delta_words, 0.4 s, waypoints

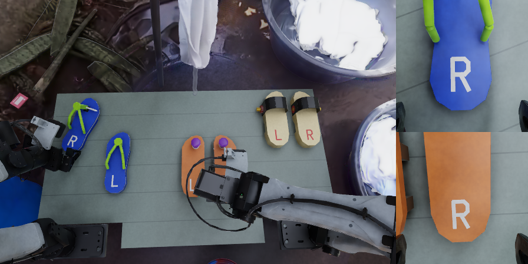R 105 712 79, 1 97 25, 100 -1 0, 91. L -392 752 192, 17 88 45, 95 -1 -32, 97. Camera 883, 2 95 31, 100 -2 0

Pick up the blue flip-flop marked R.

R right 0 tipaway 0 open 1 L right 4 down 36 away 24 tipaway 1 ccw 1 open 1
